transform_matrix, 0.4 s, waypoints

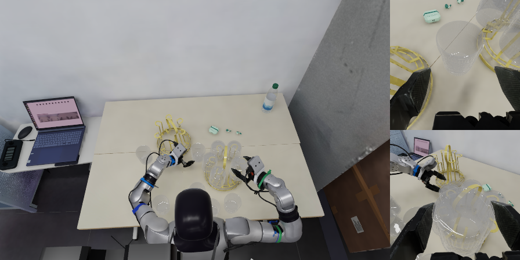R 249 -189 278, 71 61 -35, 65 -76 -1, 69. L 394 27 98, 44 -71 -55, -85 -53 1, 81. Camera -129 -6 1128, 55 -1 -83, -6 -100 -3
right matrix: 0.275 0.645 0.713 0.249 0.221 -0.764 0.606 -0.189 0.936 -0.009 -0.353 0.278; gripper: 0.069
left matrix: 0.302 -0.846 0.440 0.394 -0.462 -0.533 -0.709 0.027 0.834 0.011 -0.552 0.098; gripper: 0.081

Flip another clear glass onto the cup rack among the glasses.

right matrix: 0.234 0.647 0.725 0.245 0.196 -0.762 0.617 -0.190 0.952 -0.002 -0.305 0.275; gripper: 0.055
left matrix: 0.303 -0.846 0.439 0.401 -0.464 -0.533 -0.707 0.019 0.833 0.010 -0.554 0.092; gripper: 0.082
